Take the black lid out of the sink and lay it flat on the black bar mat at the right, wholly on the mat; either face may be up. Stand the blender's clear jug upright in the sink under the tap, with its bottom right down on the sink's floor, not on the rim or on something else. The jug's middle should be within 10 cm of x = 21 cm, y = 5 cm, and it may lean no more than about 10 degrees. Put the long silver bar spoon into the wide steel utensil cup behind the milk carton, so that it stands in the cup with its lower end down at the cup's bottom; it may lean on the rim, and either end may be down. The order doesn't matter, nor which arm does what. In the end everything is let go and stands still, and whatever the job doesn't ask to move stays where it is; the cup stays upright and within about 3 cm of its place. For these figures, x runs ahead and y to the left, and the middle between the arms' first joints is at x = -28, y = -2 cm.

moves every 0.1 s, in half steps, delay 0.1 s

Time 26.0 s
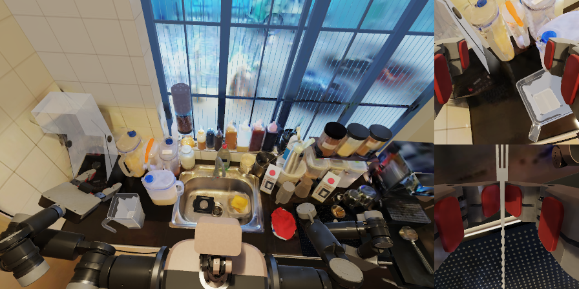C549 R652805308500600500408500538010e603728330 L379701371505562579586537465106e335682295

R500482500
R502476500
R502474500
R502472500
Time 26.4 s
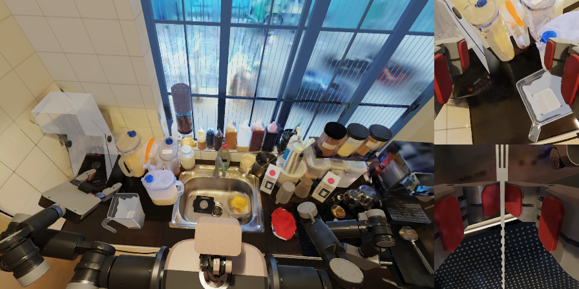C549 R651801308499600500408500538010e605726331 L379701371505562579586537465106e335682295

R500472502
R500472502
R502470500
R502470500
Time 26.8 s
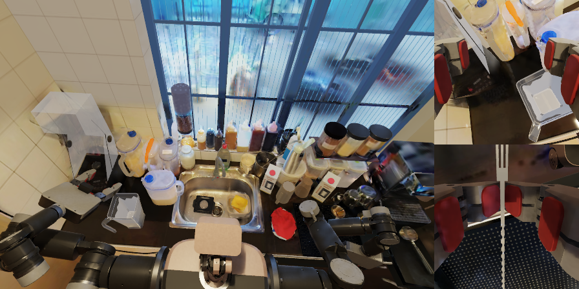C549 R651795308500600500407500538010e607724332 L379701371505562579586537465106e335682295

R502474500
R500486500
hold
hold
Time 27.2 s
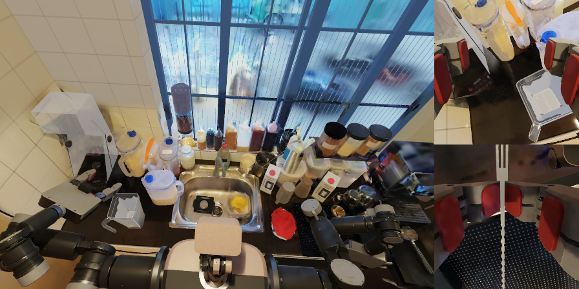C549 R652791308500600500408500538010e609721333 L379701371505562579586537465106e335682295

hold
R500500502e498498500
R496498508502506502500e498492504
R491496517504514504500e500484506
R487492525506520506500e502476508
R484488533511526509500e507466512
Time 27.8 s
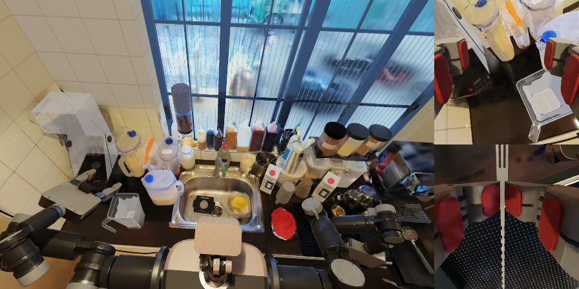C549 R650790311498600502410497544010e609719334 L379701371505562579586537465106e335682295

R478486539513532513500e509456512
R475482548513534515500e507450512
R471476556513536517500e505444512
R468472562513540521500e507438510
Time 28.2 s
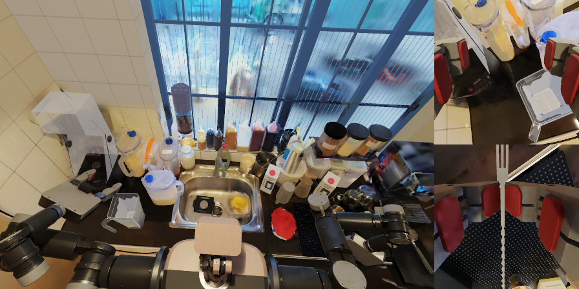C549 R645787319490599512425484564010e611709336 L379701371505562579586537465106e335682295

R464466566514542525500e508432506
R462460572514540527500e510428503
R458452577516540531500e510424499
R457444579516538533500e510420493
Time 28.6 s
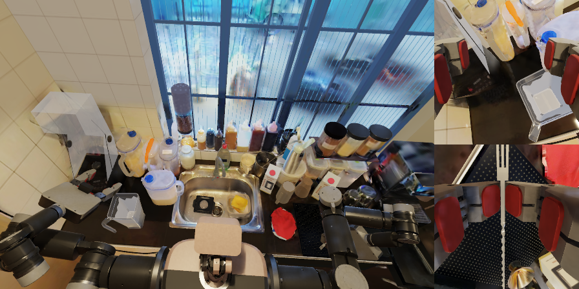C549 R638779334477594527453465581010e612695337 L379701371505562579586537465106e335682295

R457436581512536535500e507420490
R455428581512534537500e505420484
R453422579512532537500e505420478
R454416577510528537500e504422474
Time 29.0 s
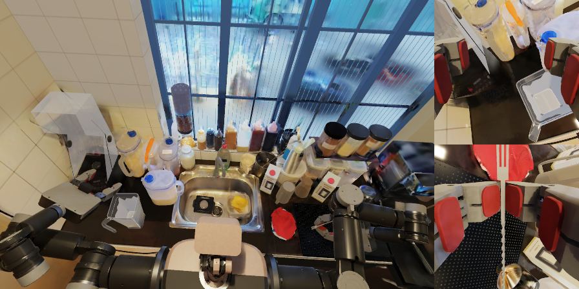C549 R628765350463582543489450586010e614679334 L379701371505562579586537465106e335682295

R454408571510522537500e504424468
R456404565510520535500e506428464
R458400561508516536500e504432462
R459400553508512534500e505438458
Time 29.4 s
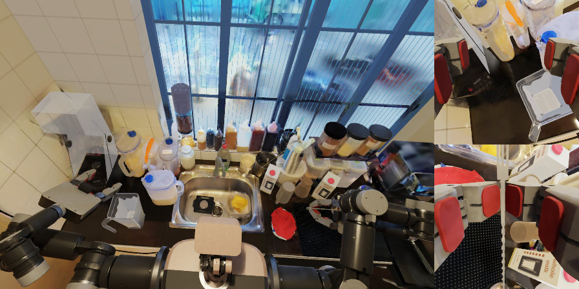C549 R618746365451567556519446582010e615663328 L379701371505562579586537465106e335682295

R463400544508510532500e505442456
R464402538506508530500e503448456
R468408532506506526500e502456458
R473414524505504522500e502462460
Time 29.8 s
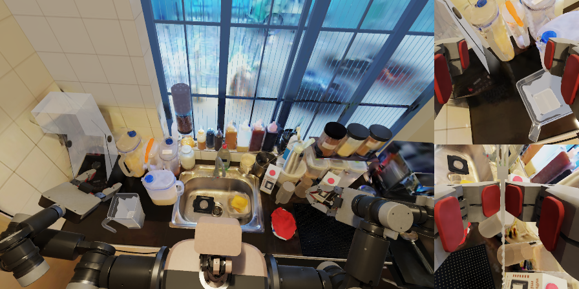C549 R610726374441552562537449578010e616652319 L379701371505562579586537465106e335682295

R477424517503502520500e502468464
R481436513503502516500e502474468
R485448511503500512500e500480474
R488462507502500508500e501486480
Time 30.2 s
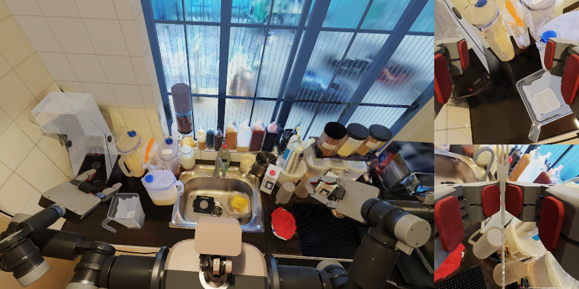C549 R606711377436542564546453576010e617645312 L379701371505562579586537465106e335682295

R494478502e499492488
R498492500e500496496
R498498500
hold
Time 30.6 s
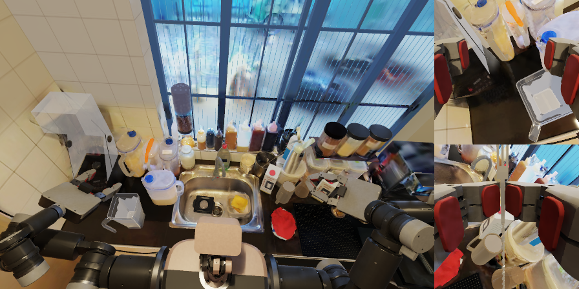C549 R605707378435540565547454575010e617643310 L379701371505562579586537465106e335682295

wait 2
R495496512500500502500e500500500
R474482542500500506500e490498503
R446460577503498512500e476494503
R418436601503498518500e468490504
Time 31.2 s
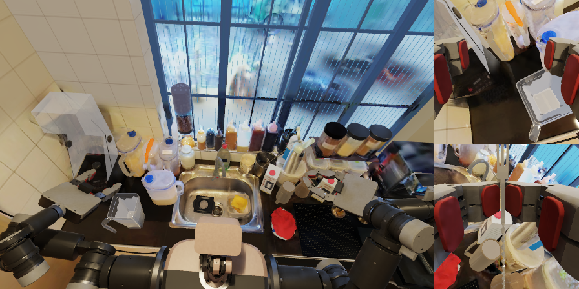C549 R601705384434537565549456575010e615643310 L379701371505562579586537465106e335682295

R394414610503496524500e460488502
R378396605506496528500e460488500
R377392585504496528500e462488498
R393404560501494524500e468490498
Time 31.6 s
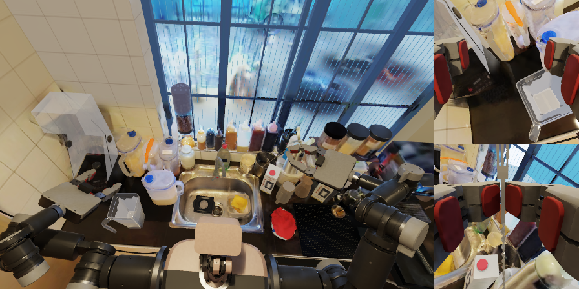C549 R579686407428523565556464575010e607641310 L379701371505562579586537465106e335682295

R432436532503496516500e482496499
R473476512500498506500e492498498
R494496502
hold
